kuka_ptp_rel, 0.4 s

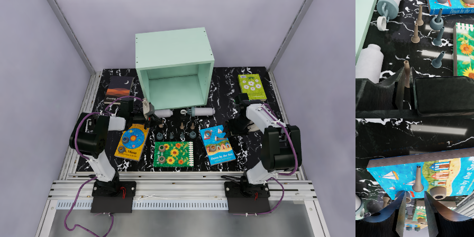R joints 4 91 58 -57 -5 88, 259 -235 69, 0 9 -100, -100 -10 -1, 27. L joints -10 103 42 20 65 36, 331 101 71, 16 -95 -27, -98 -18 3, 9. Camera -170 -14 957, 51 3 -86, 1 -100 -2

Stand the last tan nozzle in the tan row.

R: PTP_REL {A1 0.02, A2 0.08, A3 0.25, A4 -0.19, A5 0.00, A6 0.01}
R: GRIP(26.5)
L: PTP_REL {A1 -0.03, A2 0.04, A3 0.07, A4 -0.04, A5 -0.05, A6 -0.05}
L: GRIP(1.9)
